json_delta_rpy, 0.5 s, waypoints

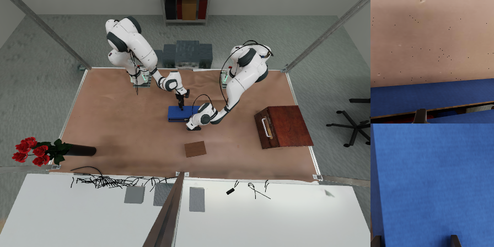R 363 -13 62, 52 18 -83, 85 -11 51, 71. L 498 41 77, -28 -33 -90, 14 -94 31, 0. Camera 854 35 1063, -31 -2 -95, -2 100 -1

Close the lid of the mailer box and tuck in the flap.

{"right": {"position": {"x": 3.2, "y": -2.9, "z": 2.7}, "rotation": {"roll": -0.5, "pitch": -0.5, "yaw": -0.3}, "grip": 0.79}, "left": {"position": {"x": -11.1, "y": -16.0, "z": 3.4}, "rotation": {"roll": -4.1, "pitch": 3.8, "yaw": -1.8}}}
